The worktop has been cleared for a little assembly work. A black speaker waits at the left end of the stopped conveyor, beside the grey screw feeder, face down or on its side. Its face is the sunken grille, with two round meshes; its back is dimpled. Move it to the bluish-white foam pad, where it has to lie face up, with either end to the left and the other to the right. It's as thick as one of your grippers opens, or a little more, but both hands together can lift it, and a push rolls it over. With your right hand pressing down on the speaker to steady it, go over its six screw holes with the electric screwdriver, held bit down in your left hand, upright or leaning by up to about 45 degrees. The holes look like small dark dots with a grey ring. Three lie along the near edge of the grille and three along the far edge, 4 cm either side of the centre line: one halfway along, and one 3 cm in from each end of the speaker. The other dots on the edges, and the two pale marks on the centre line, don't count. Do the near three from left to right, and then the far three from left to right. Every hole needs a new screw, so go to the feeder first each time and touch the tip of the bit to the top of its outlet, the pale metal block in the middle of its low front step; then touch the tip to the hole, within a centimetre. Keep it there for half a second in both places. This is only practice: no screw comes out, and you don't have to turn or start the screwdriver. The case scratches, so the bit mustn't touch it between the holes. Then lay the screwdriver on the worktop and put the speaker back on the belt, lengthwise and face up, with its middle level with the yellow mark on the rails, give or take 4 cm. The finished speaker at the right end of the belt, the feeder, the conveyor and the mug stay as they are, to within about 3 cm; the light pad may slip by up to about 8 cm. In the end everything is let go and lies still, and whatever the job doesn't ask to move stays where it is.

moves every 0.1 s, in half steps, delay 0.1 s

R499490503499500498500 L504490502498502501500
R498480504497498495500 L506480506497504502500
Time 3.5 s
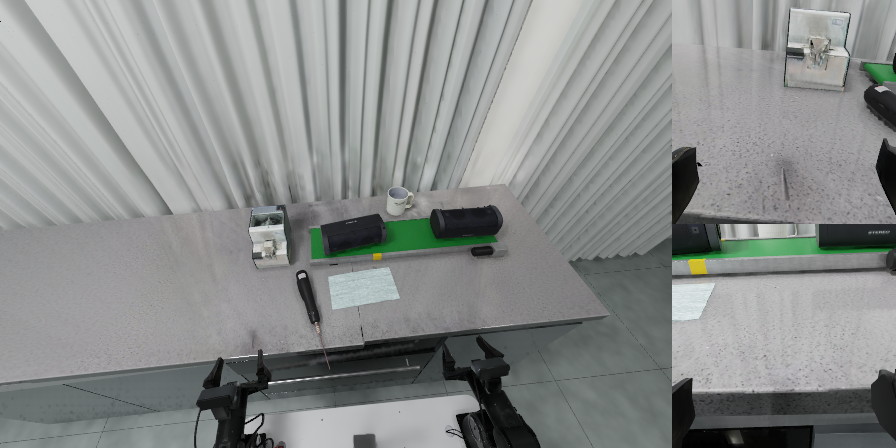C548 R578693314488526596599502512100 L429686304487513598599492514100

R496454509492496491491 L512456511492508505490
R494426513492496488491 L519430519491512508490
R492408521493494485489 L523412525490514511488
R491406527491492482493 L525410532489516512492
R487410532490490480490 L526412538489516512489
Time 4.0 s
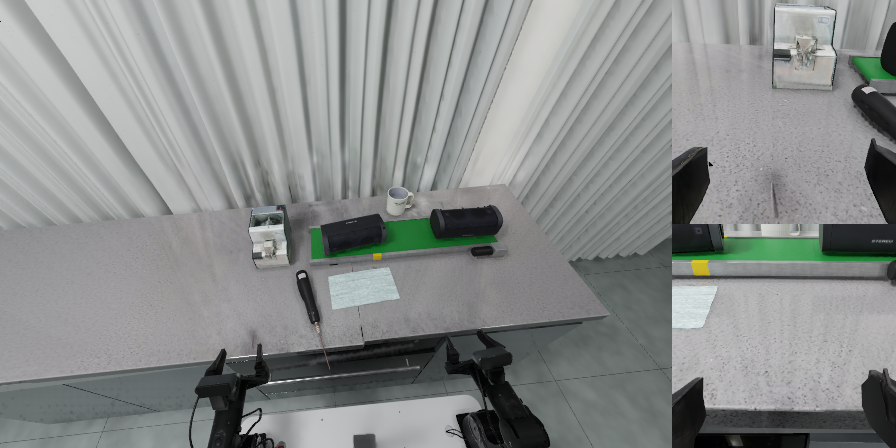C548 R577682316487534593599496515085 L432676307493521597600497508084

R486414537488488481492 L527416542489516512492
R485418543491488482489 L529420546490516514489
R485420547491486482493 L528422548490516514492
R483424551490484485490 L532426553490516514489
R481426555491484487493 L531428556490516514492
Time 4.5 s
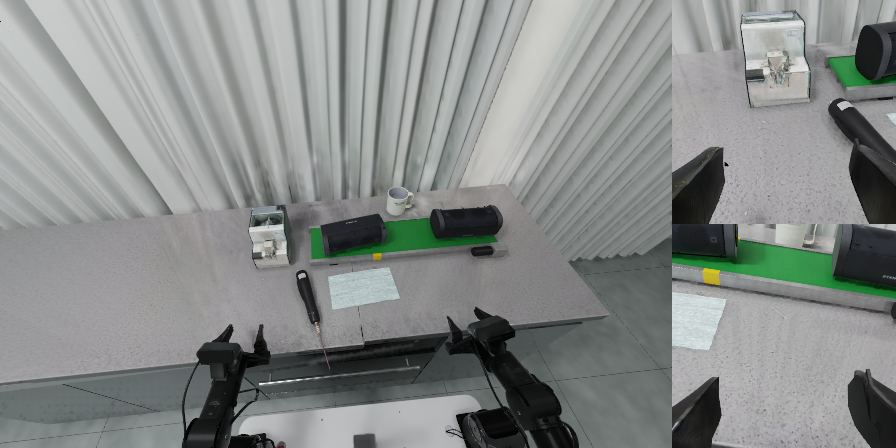C548 R574669323485543589596486523070 L437664316501530595600504497068

R478428559492482488490 L533434560490516514489
R477432560492482488493 L536436560492516514492
R476438563492482488489 L540442562492516514489
R473442565492482491492 L541444564494514513493
R471446566493482493490 L542448566494514513490
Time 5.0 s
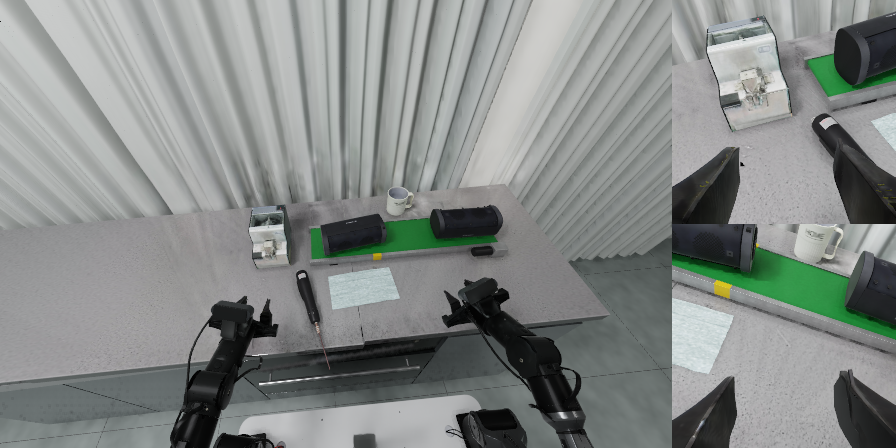C548 R570657336480552583591478536053 L444655329508541591598513486050

R469450567495480492493 L542452563495514510493
R466452566495478492490 L545452564495514510489
R465454567497476492493 L549456562496514512493
R464458566498474494490 L550460560498514511490
R461460565498474494493 L551462558498514511493
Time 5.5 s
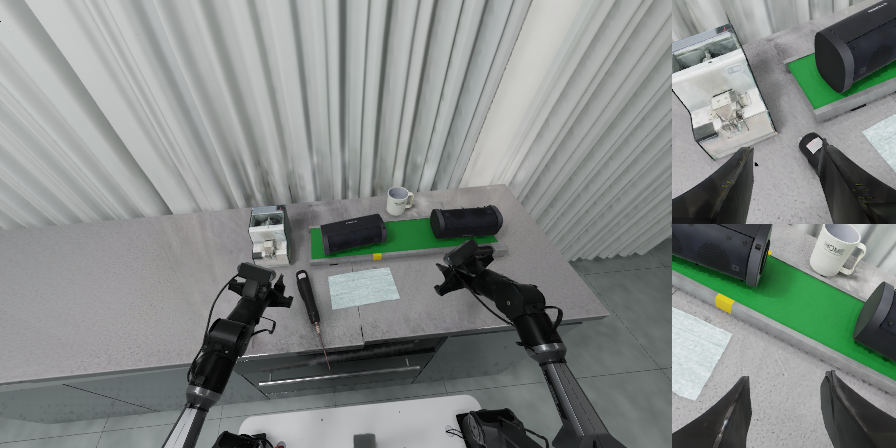C548 R566652353474560575583474549037 L454652345513550586595519475034

R460464564498472494490 L550464556500514512490
R460466564500472496492 L552466555500516512493
R458470560501470497489 L554470551501514513490
R458472557502470499493 L556470550501514513493
R459474555503468498490 L557472544502514511491
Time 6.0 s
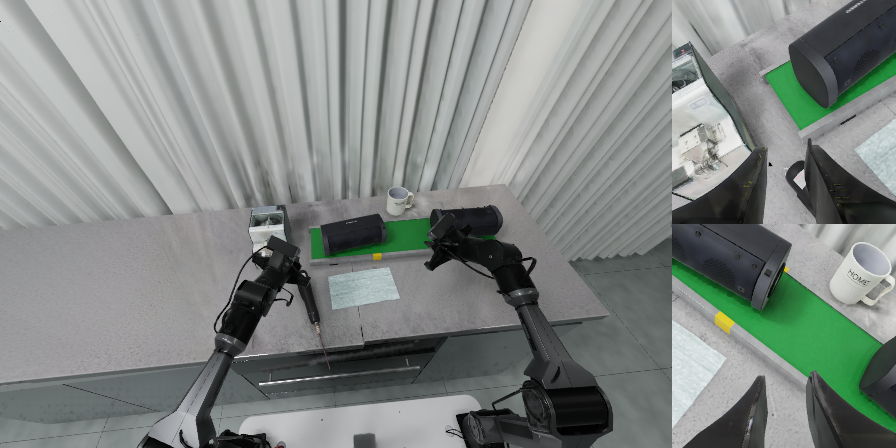C548 R559653373465566566570471566019 L466654361516558580589526463017

R460474552504468500493 L554470544502514511494
R460476549506466498492 L555472538504514510493
R459478547507466500495 L556472536504512510500
R460480542508468502491 L550474534505512508500
R460482537508472505494 L541474535507510507500
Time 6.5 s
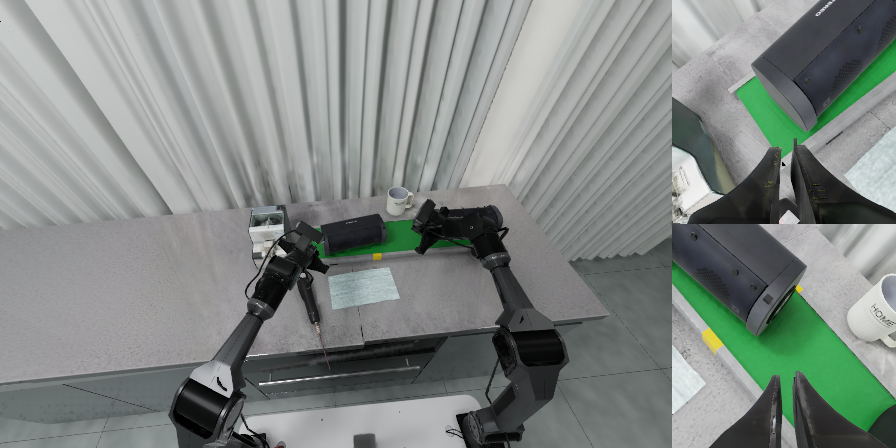C548 R553661390456569557554469579000 L479661373518564574583530453005

R464482530508480505500 L521478534510508505495
R466478521507486507500 L508474531511504502495
R468466506508490509500 L498462523513502499500
R468454499511490510500 L496450519516502495500
R469444496511492510500 L492440517517502494500
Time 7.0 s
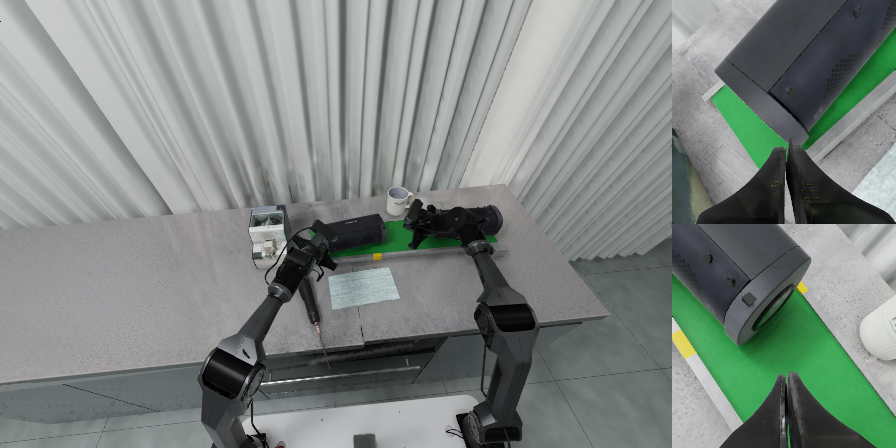C548 R551672400454571553549471582000 L483672381517568571579533449000

R469436496513492509500 L490436514519500493500
R470434490511494510500 L492432510519500493500
R473430487511494510500 L493428507519500493500
R476426485512494511500 L492426503517500494500
R478424483512494511500 L494424502516500492500
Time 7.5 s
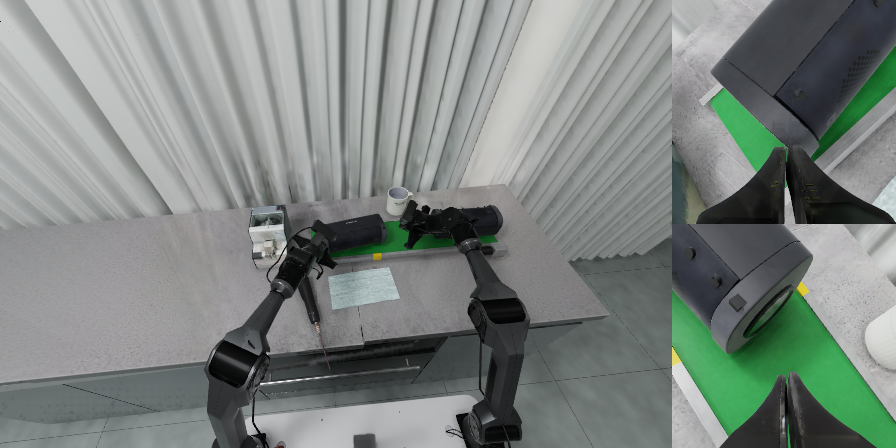C548 R549676404454572552548471583000 L482676385518568571579533449000

R478424483514494510500 L494422502516500492500
R475422483513494509500 L495422503518500491500
R475418480513494509500 L494418499519500493500
R476414477511494510500 L495414496519500493500
R479414475513494509500 L496412493517500494500
